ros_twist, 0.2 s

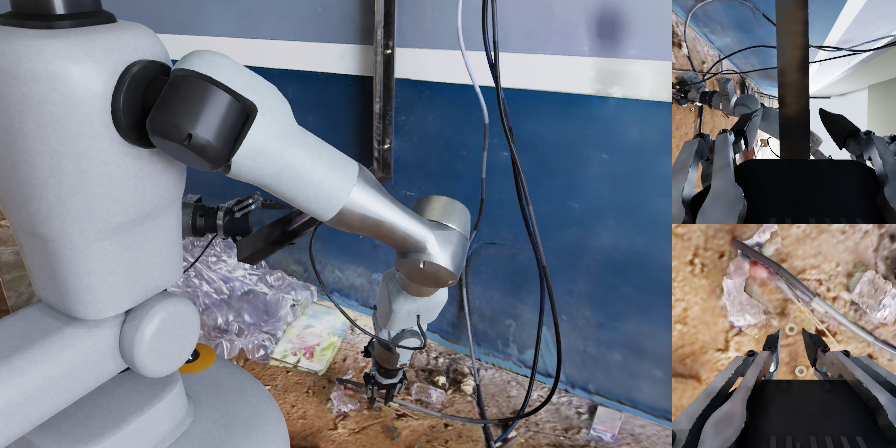R 441 -211 22, 20 24 -95, 72 -69 -2, 29. L 361 -41 448, 44 -90 0, 0 0 100, 75. Camera -478 -712 955, 75 50 -42, 56 -83 0

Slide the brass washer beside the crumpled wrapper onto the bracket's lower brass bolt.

right_twist: {linear: {x: 0.005, y: -0.002, z: -0.026}, angular: {x: 0.01, y: 0.01, z: -0.03}}
right_gripper: {position: 0.024}
left_twist: {linear: {x: 0.000, y: 0.000, z: 0.000}, angular: {x: 0.00, y: 0.00, z: 0.00}}
left_gripper: {position: 0.074}
